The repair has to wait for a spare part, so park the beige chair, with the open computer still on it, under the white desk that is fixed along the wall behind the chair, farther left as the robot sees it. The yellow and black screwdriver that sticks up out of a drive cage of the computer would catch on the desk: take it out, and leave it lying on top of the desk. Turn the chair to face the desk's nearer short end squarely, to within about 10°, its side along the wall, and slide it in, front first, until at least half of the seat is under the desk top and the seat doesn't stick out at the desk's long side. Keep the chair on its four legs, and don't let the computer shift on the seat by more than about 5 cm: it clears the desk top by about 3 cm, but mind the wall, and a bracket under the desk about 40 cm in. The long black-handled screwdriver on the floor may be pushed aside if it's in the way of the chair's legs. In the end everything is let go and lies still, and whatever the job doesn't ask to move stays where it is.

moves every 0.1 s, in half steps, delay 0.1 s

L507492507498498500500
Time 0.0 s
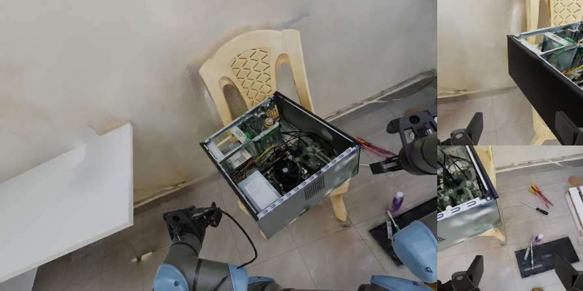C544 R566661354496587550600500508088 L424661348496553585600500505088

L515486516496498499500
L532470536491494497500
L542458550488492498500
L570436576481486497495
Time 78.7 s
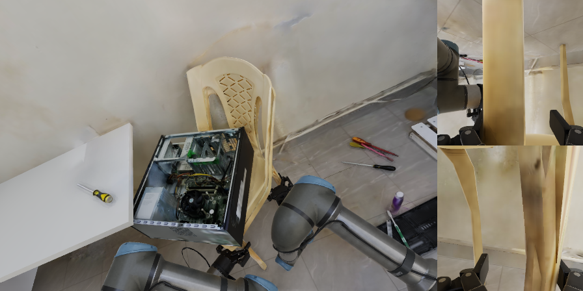C544 R471766428470509595594486531077 L430760354553531579416510553077

R478498487 L475498498
R478498489 L474498500504502499500
R478498489 L474498500
R478498489 L474498500504502497500
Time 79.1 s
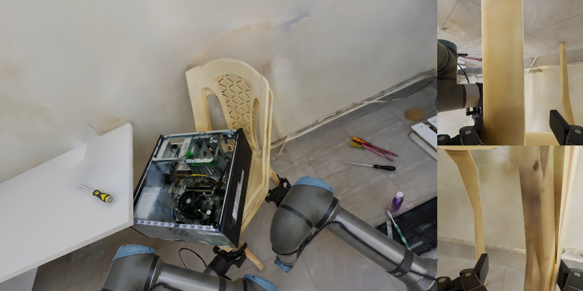C544 R469765427469509595594486532077 L426760354555530578417509554077

R478498487502496498500 L473498498
R478498487 L473498498
R478498487 L474498500502500498500
R478498489 L474498500504502497500
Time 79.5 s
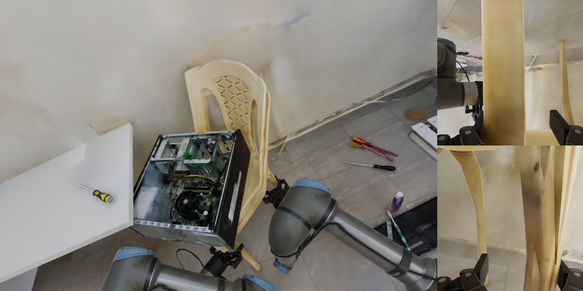C544 R466765425468509594593485533077 L422760353556528578417510556077

R478498489 L474498500
R478498489 L473498498
R478498487 L473500498502500500500
R500500500 L500500500500500500500
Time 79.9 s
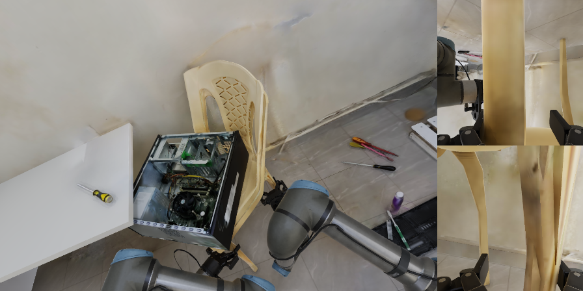C544 R464765424469509595593485532077 L419759353557526578418510557076

R500500500500500500500 L500500500
R511500506 L520500501
R507500503 L512500502
R507500503 L508500501
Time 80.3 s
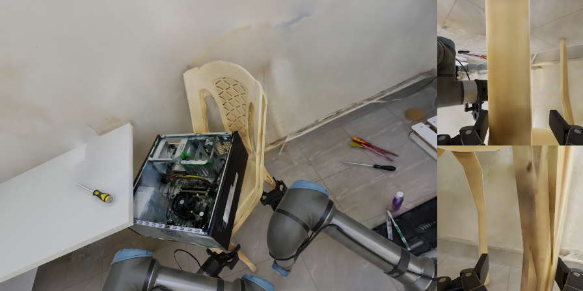C544 R464765424469509595593485532077 L420759353557526578418510557076

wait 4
R504502499 L496502501
R508504497500498502500 L494504501502498500500
R499502496 L492502501
R489500494 L490500501
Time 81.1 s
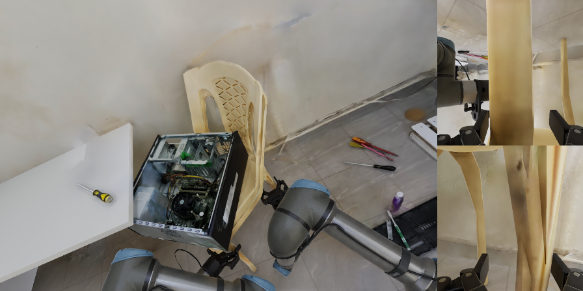C544 R465765424468508594593485533077 L420760353557526578418510557076

R479498493 L490498501
R477496493 L488498504
R481494495 L488498502
R485494496 L488498502
